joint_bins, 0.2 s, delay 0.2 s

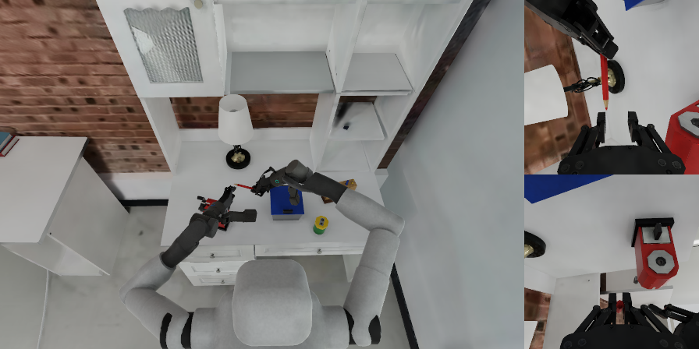R joints 97 28 -94 -79 -107 -46 -31, 521 37 196, 20 61 -77, -95 32 1, 7. L joints -35 43 33 -126 45 32 -68, 499 119 213, 79 -28 -54, -51 18 -84, 27. Camera -96 25 1195, 57 -2 -82, -2 -100 1

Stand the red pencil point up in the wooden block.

128 128 128 128 128 128 128 0 119 130 140 125 126 138 132 99
